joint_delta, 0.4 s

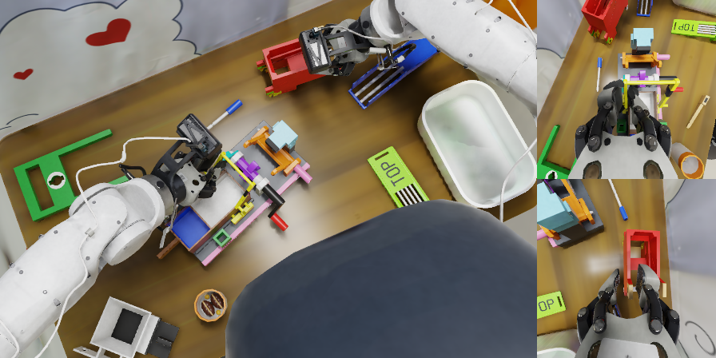R joints -12 -41 3 -64 -53 -55 6, 530 -233 125, 20 60 -78, 98 -13 16, 29. L joints 11 -46 12 -100 23 -9 -16, 420 16 152, 26 -72 -64, -94 -33 0, 6. Camera 179 25 1030, 20 -9 -98, -42 -91 0

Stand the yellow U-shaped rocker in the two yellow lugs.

R500500500500500500500499 L509492505511509501507494
